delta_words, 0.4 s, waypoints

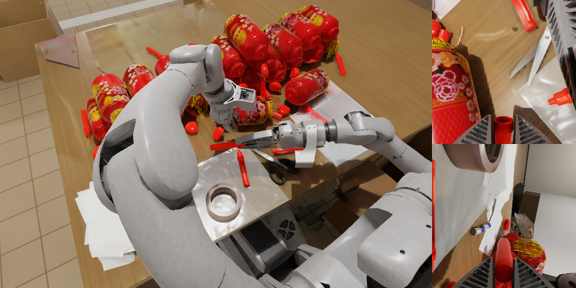R 75 641 466, -97 23 2, -23 -96 -18, 20. L 62 664 553, 28 93 23, -20 29 -93, 23. Camera 749, 0 81 58, 100 0 0

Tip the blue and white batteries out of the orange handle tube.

R right 18 down 1 near 3 tipnear 2 cw 2 tipleft 1 close 20 L tipaway 0 close 23
